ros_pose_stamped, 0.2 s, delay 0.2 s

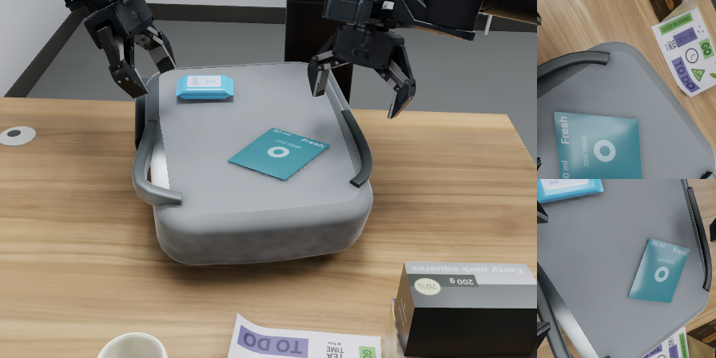R 254 -259 205, 17 46 -87, 97 -25 6, 86. L 292 22 185, 29 -15 -94, -49 -87 -1, 107. Camera 1016 -82 609, -80 -1 -60, -3 100 2
right_pose: {position: {x: 0.2536, y: -0.2586, z: 0.2053}, orientation: {x: -0.760, y: -0.599, z: -0.216, w: 0.129}}
right_gripper: {position: 0.0861}
left_pose: {position: {x: 0.2922, y: 0.0225, z: 0.1848}, orientation: {x: 0.953, y: -0.252, z: 0.162, w: 0.038}}
left_gripper: {position: 0.1066}

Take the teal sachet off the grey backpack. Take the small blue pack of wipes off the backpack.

right_pose: {position: {x: 0.1993, y: -0.2379, z: 0.1973}, orientation: {x: -0.712, y: -0.669, z: -0.160, w: 0.143}}
right_gripper: {position: 0.0853}
left_pose: {position: {x: 0.3015, y: -0.0273, z: 0.1785}, orientation: {x: 0.952, y: -0.279, z: 0.122, w: 0.041}}
